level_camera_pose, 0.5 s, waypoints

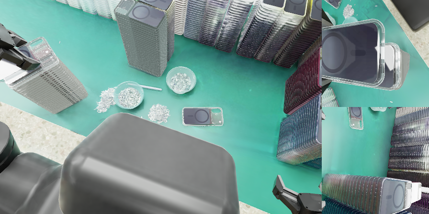R 358 644 69, 8 58 81, 99 0 -11, 107. L -351 527 370, 30 93 22, -58 -1 81, 75. Camera 854, 0 92 38, 100 0 0
R590661267508558581599500489107 L412632342530593522442499581075

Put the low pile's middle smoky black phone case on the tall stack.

L409637346529593522440500580061
